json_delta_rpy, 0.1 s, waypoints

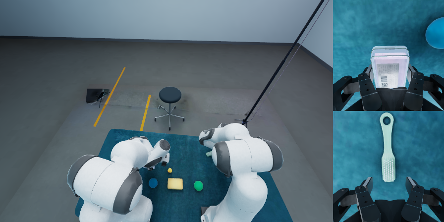R 435 -278 76, 1 4 -100, -94 -34 -3, 59. L 292 197 100, 3 34 -94, -100 6 -1, 54. Camera -103 57 1121, 67 3 -74, 6 -100 0

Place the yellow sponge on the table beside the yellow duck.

{"right": {"position": {"x": 10.0, "y": -14.1, "z": -26.8}, "rotation": {"roll": -2.2, "pitch": 0.9, "yaw": 2.2}, "grip": 0.69}, "left": {"position": {"x": -34.6, "y": -88.0, "z": -9.0}, "rotation": {"roll": 0.6, "pitch": 0.6, "yaw": -1.7}, "grip": 0.18}}
